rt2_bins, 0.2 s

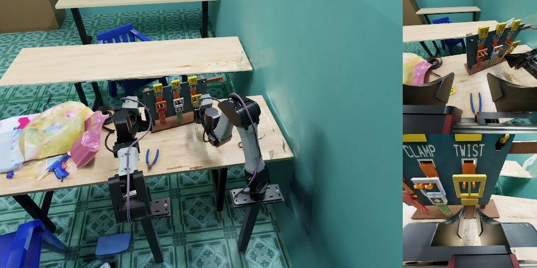R 453 -45 113, 98 22 3, 22 -98 -1, 30. L 320 217 221, 97 -22 -8, -22 -98 0, 87. Camera -539 74 974, 69 -10 -72, -14 -99 0

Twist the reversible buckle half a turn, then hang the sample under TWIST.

0 131 129 129 128 128 128 206 128 128 128 128 128 128 0
